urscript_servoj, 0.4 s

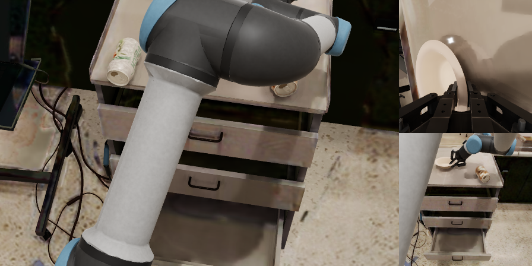R joints -198 -36 72 -122 -46 -5, 811 52 792, 18 67 -72, -19 -69 -70, 13. Camera -247 -56 1764, 59 7 -80, 12 -99 0
servoj([-3.4636, -0.6368, 1.2494, -2.1259, -0.8031, -0.0795])
rq_move(217)

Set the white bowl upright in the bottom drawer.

servoj([-3.4636, -0.6733, 1.2437, -2.0838, -0.8031, -0.0796])
rq_move(219)
